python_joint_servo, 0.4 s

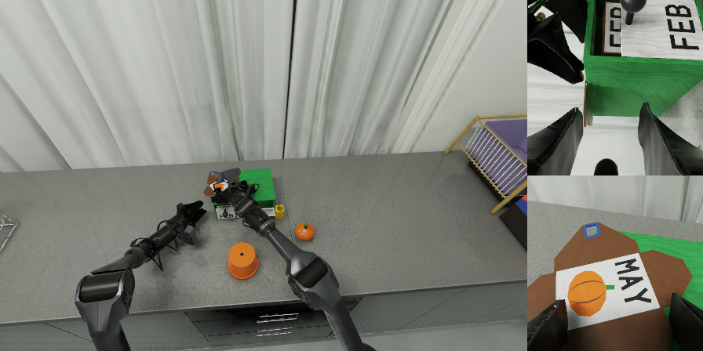R joints 35 132 -127 -21 30 34, 558 65 115, 79 35 -50, 35 -93 -10, 69. L joints 3 118 -62 59 -65 52, 499 159 80, 70 -72 -5, -3 4 -100, 37. Camera -50 -27 854, 66 -4 -75, -7 -100 0
right.servo_j([0.603, 2.311, -2.212, -0.374, 0.531, 0.598])
right.gripper.move(0.069)
left.servo_j([0.059, 2.057, -1.086, 1.025, -1.128, 0.909])
left.gripper.move(0.037)

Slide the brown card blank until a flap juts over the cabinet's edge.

right.servo_j([0.605, 2.322, -2.215, -0.356, 0.548, 0.593])
right.gripper.move(0.068)
left.servo_j([0.066, 2.037, -1.092, 0.987, -1.142, 0.908])
left.gripper.move(0.036)
